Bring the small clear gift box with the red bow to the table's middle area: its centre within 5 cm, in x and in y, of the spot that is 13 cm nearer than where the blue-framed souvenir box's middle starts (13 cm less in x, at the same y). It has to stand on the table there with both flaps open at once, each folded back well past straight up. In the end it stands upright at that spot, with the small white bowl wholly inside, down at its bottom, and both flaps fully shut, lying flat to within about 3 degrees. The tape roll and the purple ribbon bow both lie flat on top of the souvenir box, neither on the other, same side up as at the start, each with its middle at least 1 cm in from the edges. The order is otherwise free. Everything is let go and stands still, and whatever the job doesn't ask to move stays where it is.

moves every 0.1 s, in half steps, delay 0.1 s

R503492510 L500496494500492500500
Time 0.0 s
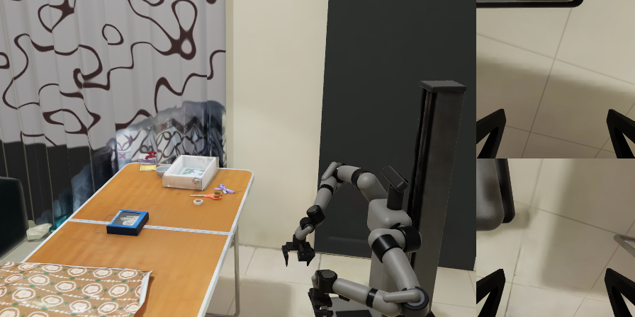C520 R564802736496600500400496491089e615715795 L575804647501600502507502400089e639745591

R507484519 L499490490500486500500
R513470537 L501482482500474500500
R514458549500500498500 L504478478502466500500e512384481
R517442568e576418502 L507474464500456500500e507322490
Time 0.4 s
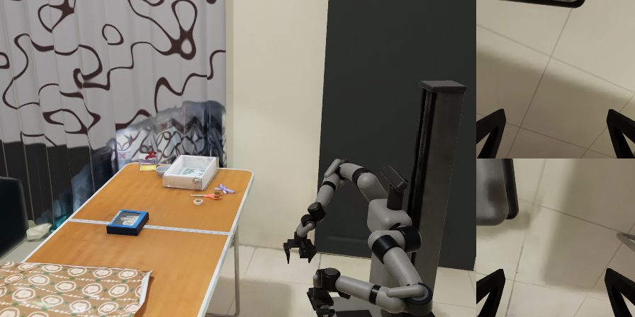C520 R566798742498600499400498491089e623709796 L575801644501600503524503403089e641732590

R518432578502502498500e592414497 L508464450496446500500
R514426583 L499450442492440501500
R509426585502504502500 L499450442494438502500
R518440572 L494446449498436504500
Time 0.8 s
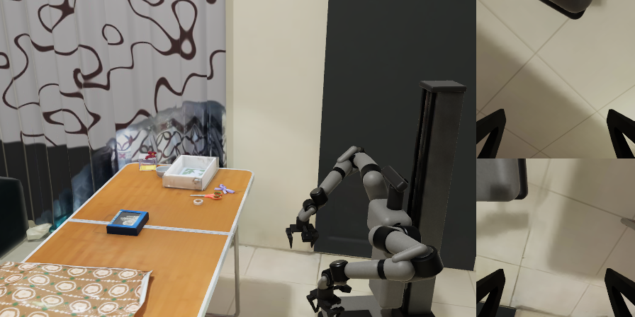C520 R570785755499600499401499490089e638696796 L579795636504600503562500422089e645704592

R517446564500504498500 L490442447496436506500
R512458553 L494444449496438506500
R509464545 L494446449498438506500
R510474531 L494450453498442506500
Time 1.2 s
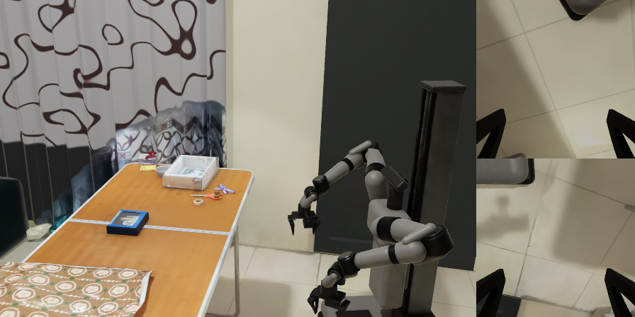C520 R573777765500600499400500491089e650691795 L579785626503600502590498457089e652691597

R506478523 L495456456496444504500
R503488514 L497464462498452502500
R501494508 L499466468498460502500
R500496504 L500472470498466502500e524502504
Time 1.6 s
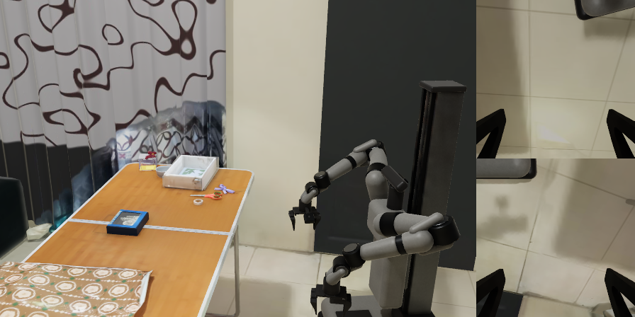C520 R574775768500600500400500491089e653690794 L579778619501600502600499490089e657686601

R500496504 L500476470498470502500e522506500
R500496504 L489478483498482504500
L487478487498488504500
L497492492500492502500
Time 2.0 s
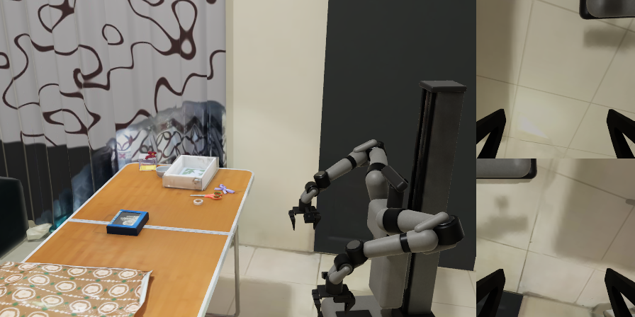C520 R574775768500600499400500491089e654690794 L580775615501600501600499505089e660686601

L494494494
L494494496
L494496496
L494496496
L494496496
L496496496
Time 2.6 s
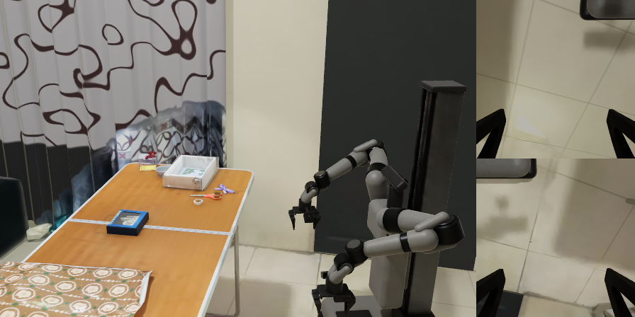C520 R574775768500600499400500492089e654689794 L580775615501600501600499507089e660686601

L498498498
hold
R500486500e498486500 L498486498e498486500
R500472500e498472500 L498472500e498472500
R512478497e498466502 L500466498e498464496
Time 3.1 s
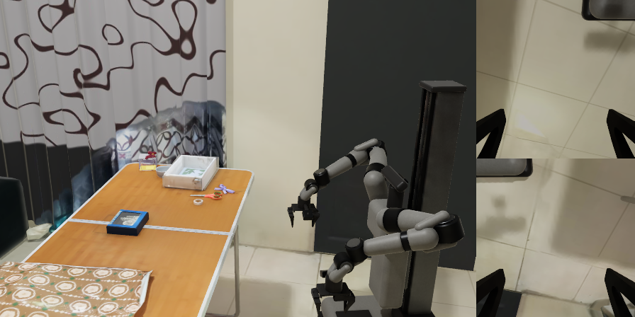C520 R570768769496600501400496491089e654687793 L578770614499600500600501509089e660684602

R522492498499500490500e493468508 L510474505e495462490
R506470496e491460509 L506466504e495456488
R500462498e493458510 L502462502e493454485
R508480495e495470510 L506476504e493466483
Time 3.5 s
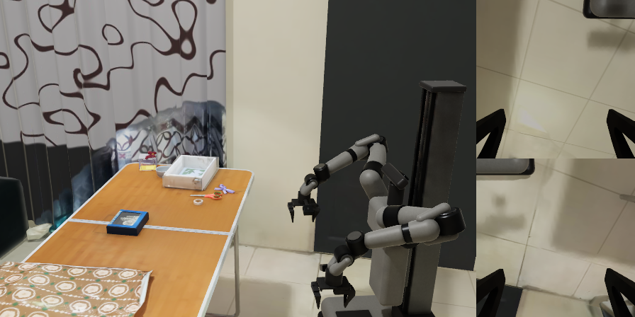C520 R573766769500600500400500492089e654682792 L579766614500600501600500509089e661679603

R496468498e495468510 L500470504e493464485
R494464500e495464508 L500466502e495462488
R498460498e496458506 L500458502e495456490
R504464498e497458508 L502460498e495454488
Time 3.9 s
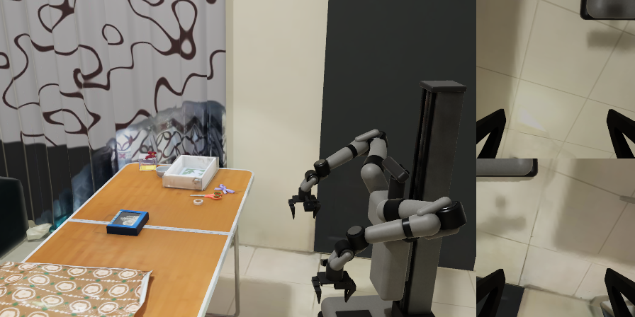C520 R572758769499600500400499491089e654676793 L578759614499600500600501509089e661673603

R510468497e497456510 L506462502e495452486
R494452500e497454508 L500456502e493452487
R500462500e497456508 L502460500e495452488
R510472497e495456510 L506462504e493452485
